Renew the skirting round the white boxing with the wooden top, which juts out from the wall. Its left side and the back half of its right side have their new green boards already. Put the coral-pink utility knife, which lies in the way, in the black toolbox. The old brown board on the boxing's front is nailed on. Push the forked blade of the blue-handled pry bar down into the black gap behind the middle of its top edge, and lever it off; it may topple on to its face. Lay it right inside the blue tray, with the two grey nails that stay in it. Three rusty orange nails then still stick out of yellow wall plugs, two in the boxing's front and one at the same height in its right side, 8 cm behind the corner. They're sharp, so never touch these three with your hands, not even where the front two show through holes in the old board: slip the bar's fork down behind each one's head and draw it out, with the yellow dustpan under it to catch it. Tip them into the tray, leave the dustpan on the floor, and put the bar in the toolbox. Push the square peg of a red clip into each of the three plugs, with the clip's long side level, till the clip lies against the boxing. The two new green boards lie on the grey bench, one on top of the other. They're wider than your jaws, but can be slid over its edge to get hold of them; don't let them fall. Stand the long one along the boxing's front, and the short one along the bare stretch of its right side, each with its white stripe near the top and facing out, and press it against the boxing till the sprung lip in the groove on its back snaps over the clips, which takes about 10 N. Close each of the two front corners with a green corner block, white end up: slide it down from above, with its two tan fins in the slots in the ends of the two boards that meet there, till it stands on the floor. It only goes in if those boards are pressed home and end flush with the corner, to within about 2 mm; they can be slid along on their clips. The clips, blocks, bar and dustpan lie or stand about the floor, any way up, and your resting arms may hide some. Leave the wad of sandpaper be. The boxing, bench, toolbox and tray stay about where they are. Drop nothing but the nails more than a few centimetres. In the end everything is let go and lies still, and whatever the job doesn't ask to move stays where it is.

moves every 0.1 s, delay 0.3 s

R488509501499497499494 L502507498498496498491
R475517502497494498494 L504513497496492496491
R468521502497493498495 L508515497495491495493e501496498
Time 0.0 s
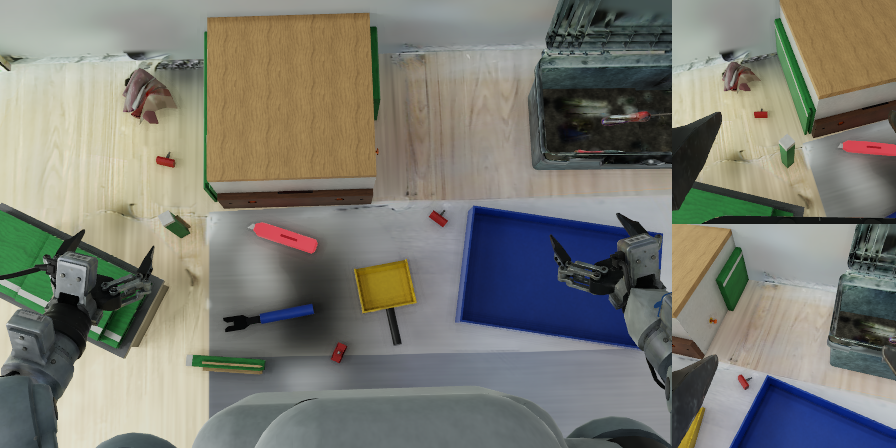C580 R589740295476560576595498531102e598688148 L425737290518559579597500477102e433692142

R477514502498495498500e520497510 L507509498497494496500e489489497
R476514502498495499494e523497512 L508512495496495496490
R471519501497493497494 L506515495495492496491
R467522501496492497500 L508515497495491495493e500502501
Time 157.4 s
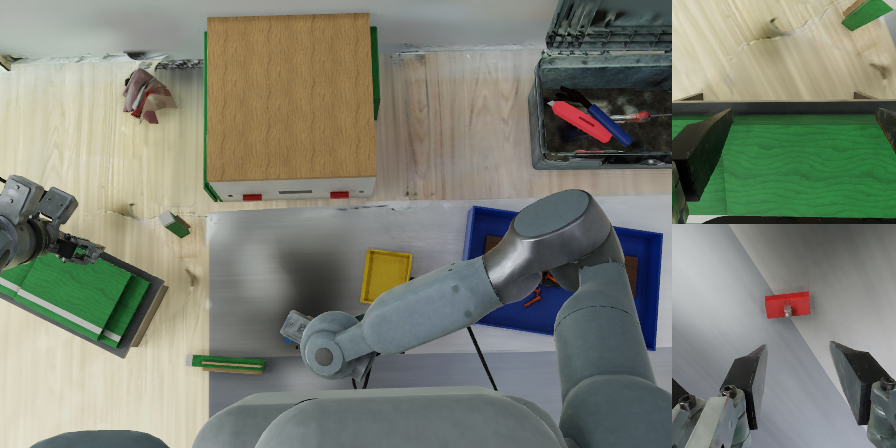C580 R507821245509599495546500589042e577708281 L395779295509598519591500458089e370648212

R502501498e493493507
R503501502
R503501500
R502501499
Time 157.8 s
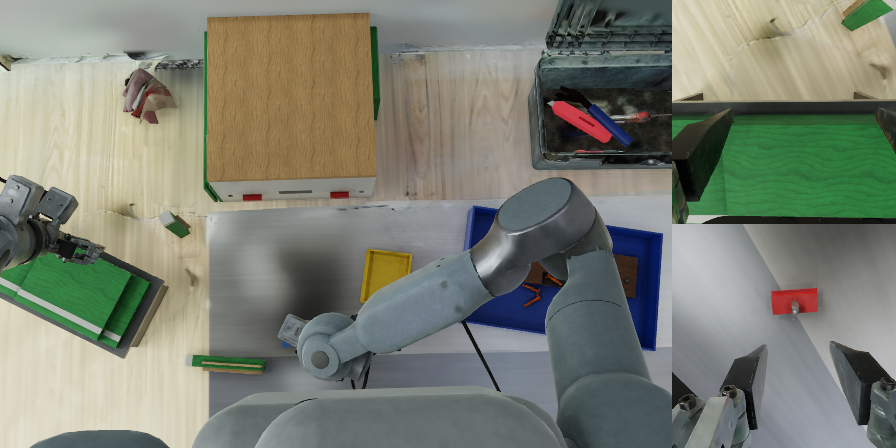C580 R507822244511599494543501590042e572706284 L395779295509598519591500458089e370648212

R502501499
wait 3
R500504499500500500477
R500508499500499500477
R499509498500499500464
R498509497500499500476e487497504
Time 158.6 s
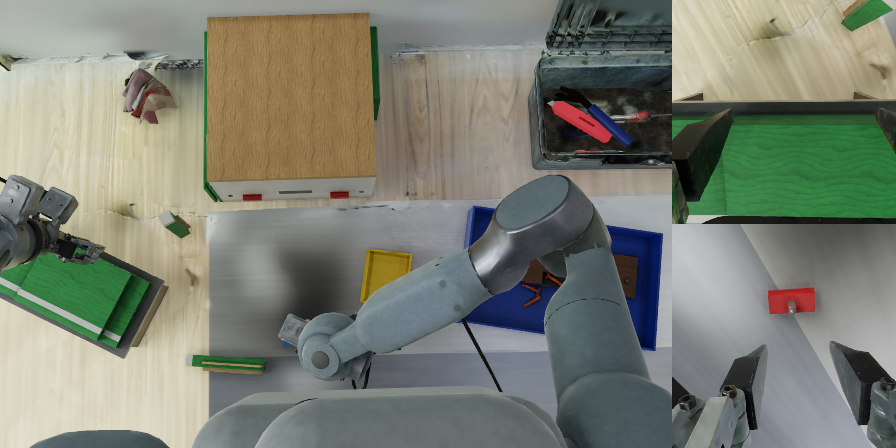C580 R508822245511599494543500590039e571705285 L395779295509598519591500458089e370648212

R499512497500500500488e486497504
R500514502
R497509505
R490503504
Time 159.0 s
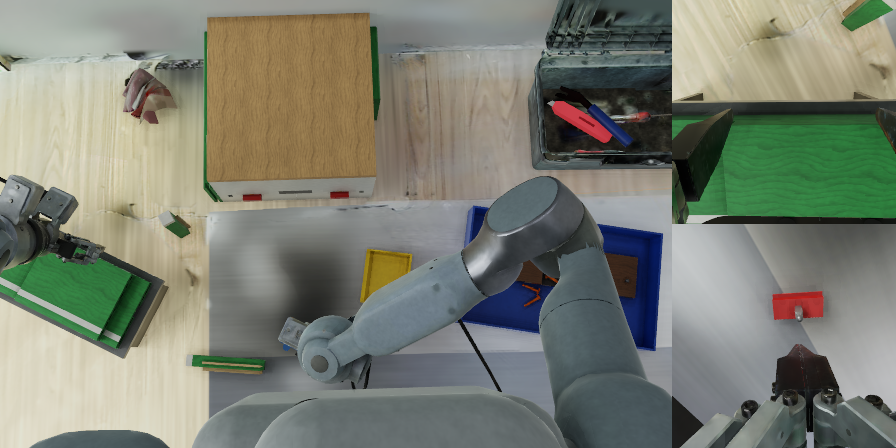C580 R507826243511599494542501591000e569706284 L395779295509598519591500458089e370648212

R487500504
R486500504
R487500505
R486500505
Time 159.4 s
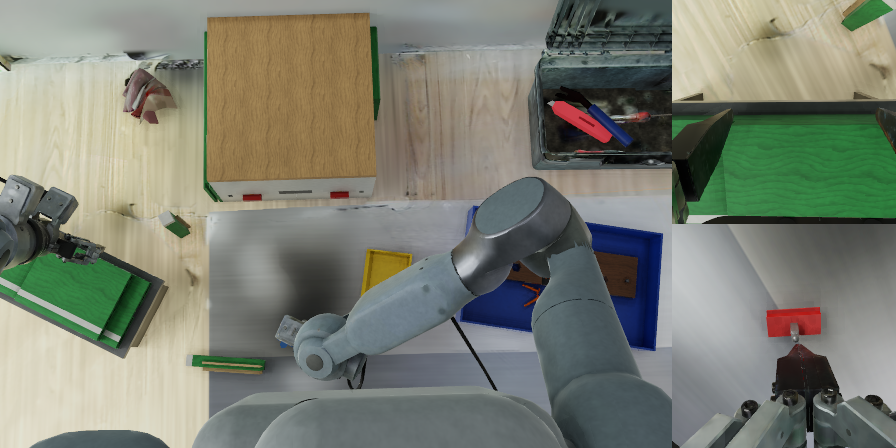C580 R506829245512599495542500591000e565706284 L395779295509598519591500458089e370648212

R486501505e487497502
R486503505e487498501
R494491504502499504514
R501478501504500508510
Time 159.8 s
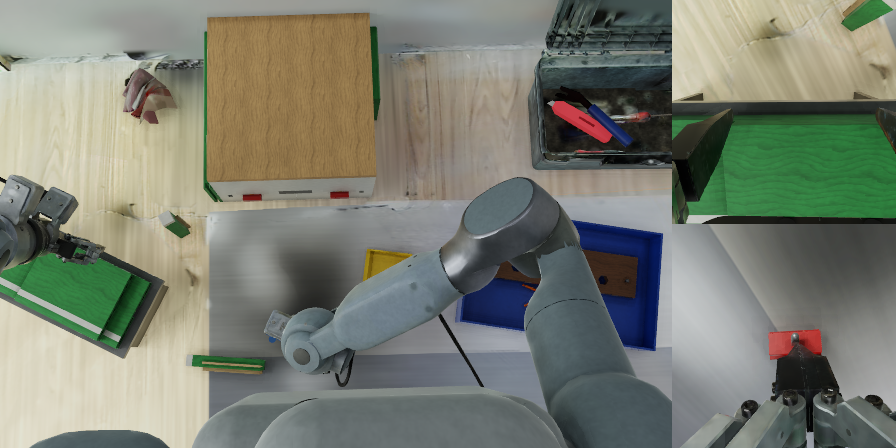C580 R501829247511599495542500591000e562706285 L395779295509598519591500458089e370648212

R503482496505500511523
R501491495505499514516
R503497493505499514526
R505498494505499513519e536506489
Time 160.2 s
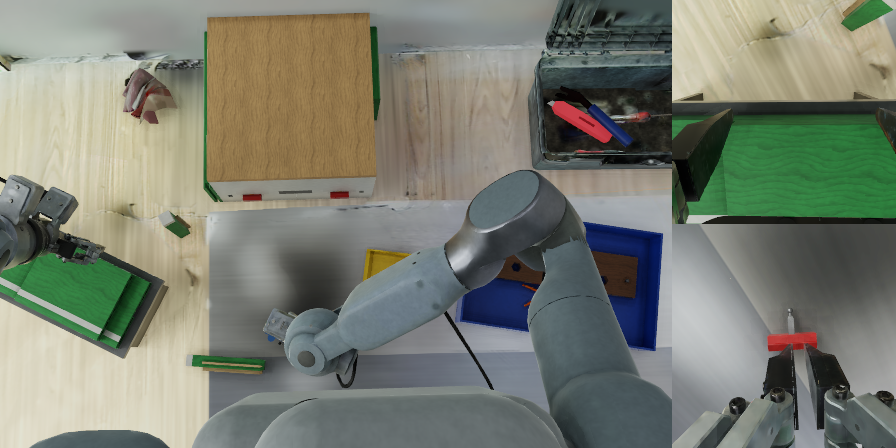C580 R498825249503600500543499590011e565704286 L395779295509598519591500458089e370648212

R504499493505499514528e538509485
R504500492504501514519
R503500492502500507512
R503500493
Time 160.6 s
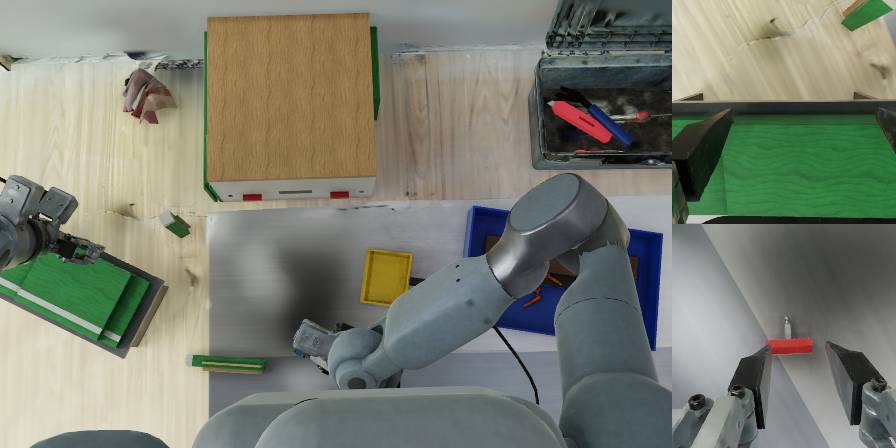C580 R498824250482598510541499591040e577704285 L395779295509598519591500458089e370648212

R498499498
R498499498
R498499498e503502497
hold
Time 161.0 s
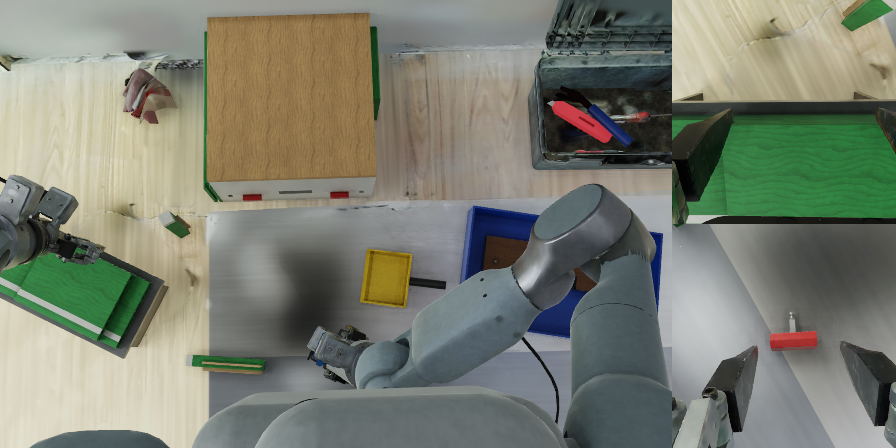C580 R500824248473596513542500591055e584705282 L395779295509598519591500458089e370648212

hold
hold
hold
R500507501
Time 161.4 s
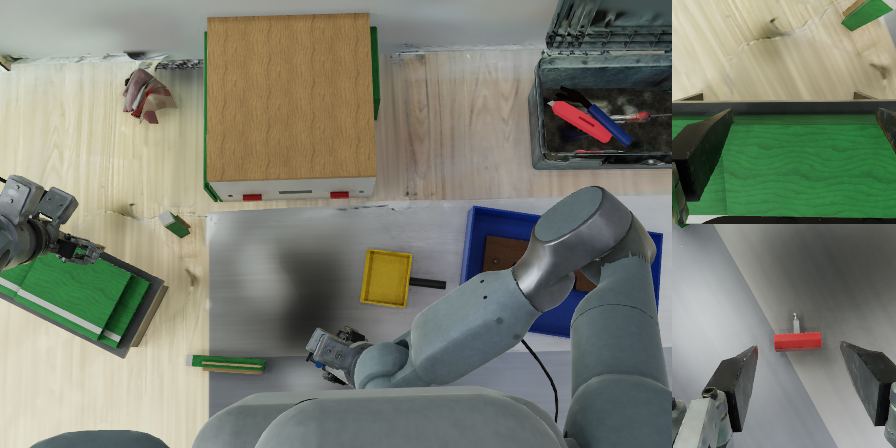C580 R499824248473596513542500591055e584706281 L395779295509598519591500458089e370648212

R500513501
R500515501
R499512499e505510489
R500510499e508510488
R501509499
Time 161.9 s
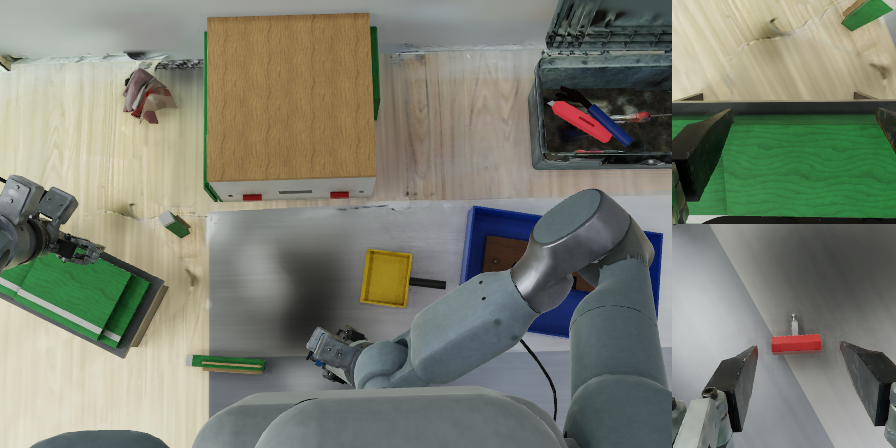C580 R499827248473595513542500591055e584707280 L395779295509598519591500458089e370648212

R500508501
R500507501
R499504500e505505493
R499502499500500501460e505504494
